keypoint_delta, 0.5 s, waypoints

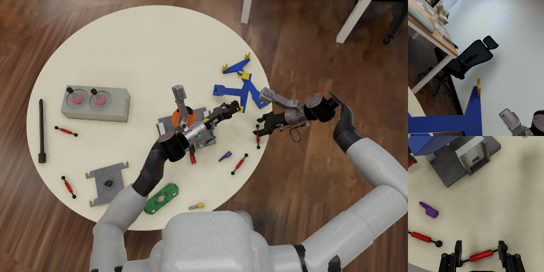R 189 1090 420, -64 77 7, 34 20 92, 51. L 86 942 442, 78 10 62, 46 -76 -46, 5. Camera 1176, -2 94 33, 100 2 0

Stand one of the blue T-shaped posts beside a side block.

R500500500500500500500500500 L447504452430474565454476542
